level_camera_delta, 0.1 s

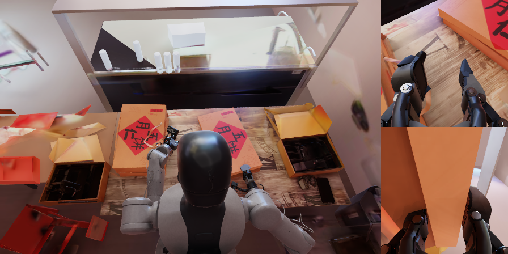R 335 1306 529, -26 2 96, -6 -100 0, 39. L -74 1193 687, 46 42 78, 86 0 -51, 41. Camera 1396, 0 84 54, 100 0 0

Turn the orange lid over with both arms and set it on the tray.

R504504500499501500461 L500500500500500500502
